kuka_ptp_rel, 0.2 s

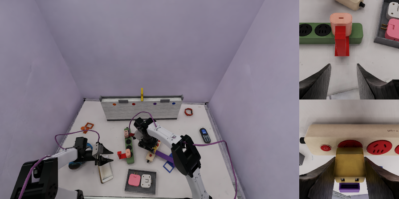R joints 42 126 103 -70 2 -24, 297 -68 56, -3 -5 -100, 90 -43 0, 41. L joints 10 88 33 -29 75 83, 238 189 74, 20 -95 -25, -98 -21 2, 40. Camera -46 -24 880, 69 -1 -72, 1 -100 3

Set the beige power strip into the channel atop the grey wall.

R: PTP_REL {A1 -0.03, A2 -0.49, A3 -0.27, A4 0.23, A5 -0.16, A6 -0.03}
R: GRIP(0.0)
